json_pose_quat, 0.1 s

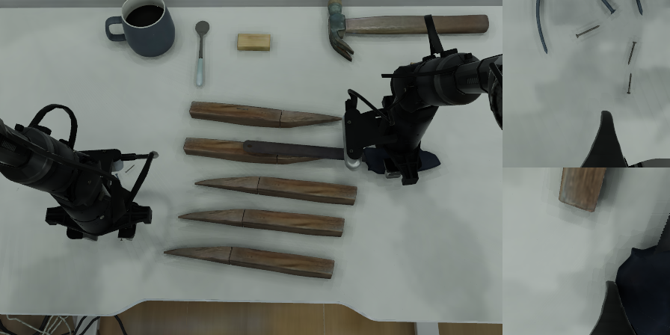R 372 -198 32, -1 0 -100, 99 12 -1, 47. L 246 239 54, -1 1 -100, 1 -100 -1, 49. Camera -5 0 842, 41 3 -91, 0 -100 -3
{"right": {"position": [0.372, -0.198, 0.032], "rotation": [0.006, -0.664, -0.748, 0.003], "gripper": 0.047}, "left": {"position": [0.246, 0.239, 0.054], "rotation": [0.003, -1.000, -0.005, 0.003], "gripper": 0.049}}

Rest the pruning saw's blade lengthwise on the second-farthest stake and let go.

{"right": {"position": [0.375, -0.194, 0.022], "rotation": [0.005, -0.661, -0.751, -0.004], "gripper": 0.002}, "left": {"position": [0.248, 0.239, 0.056], "rotation": [0.003, -1.000, 0.006, -0.001]}}
